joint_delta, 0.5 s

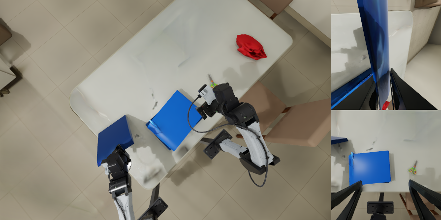R joints -13 77 98 -83 -7 -12, 279 -354 353, 47 1 -88, 1 -100 0, 98. L joints -25 99 82 -35 -6 -102, 425 128 227, 61 -17 -77, 76 -14 63, 23. Camera 313 -114 1086, 10 -10 -99, -70 -71 0

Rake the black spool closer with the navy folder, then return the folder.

R500500500500500500501 L451344346434457458477
